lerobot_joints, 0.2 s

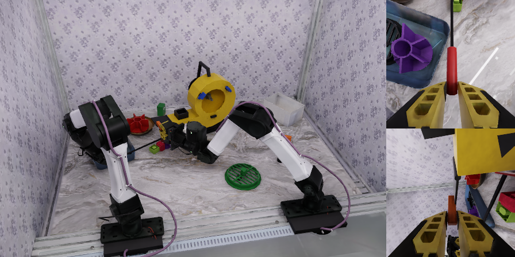R joints 53 137 75 65 15 95, 403 169 128, 78 63 3, -4 10 -99, 14. L joints 28 95 61 -54 27 80, 290 383 82, 26 -37 -89, -78 -62 3, 18. Camera -735 226 941, 80 -13 -58, -16 -99 0
{"right_j1.pos": 53.2, "right_j2.pos": 137.2, "right_j3.pos": 74.7, "right_j4.pos": 64.7, "right_j5.pos": 14.7, "right_j6.pos": 94.9, "right_grip.pos": 15, "left_j1.pos": 28.0, "left_j2.pos": 94.9, "left_j3.pos": 61.2, "left_j4.pos": -53.7, "left_j5.pos": 27.2, "left_j6.pos": 80.5, "left_grip.pos": 19}

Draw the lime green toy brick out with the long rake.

{"right_j1.pos": 52.8, "right_j2.pos": 136.9, "right_j3.pos": 74.6, "right_j4.pos": 64.7, "right_j5.pos": 13.9, "right_j6.pos": 95.2, "right_grip.pos": 0, "left_j1.pos": 29.1, "left_j2.pos": 93.8, "left_j3.pos": 62.7, "left_j4.pos": -56.3, "left_j5.pos": 27.1, "left_j6.pos": 82.5, "left_grip.pos": 0}
